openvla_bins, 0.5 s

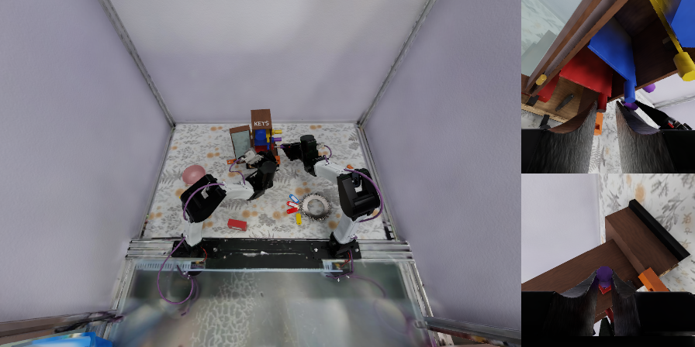R 122 -135 1028, -30 -45 84, 5 87 48, 18. L 34 -97 980, -8 -82 57, 68 -46 -57, 24. Camera 957, -2 -51 -86

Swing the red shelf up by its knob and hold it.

117 127 127 130 127 128 0 128 128 128 128 128 128 70
